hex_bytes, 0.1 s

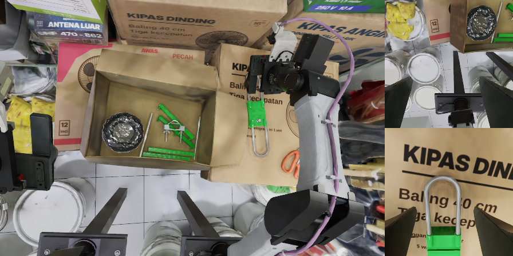R 309 632 195, -8 88 46, 99 3 11, 75. L -195 387 -2, 3 88 47, 99 3 -11, 87. Camera 701, 17 98 8, 99 -17 0

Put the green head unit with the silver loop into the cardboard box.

7F37FC808800800800209800800800800800800000
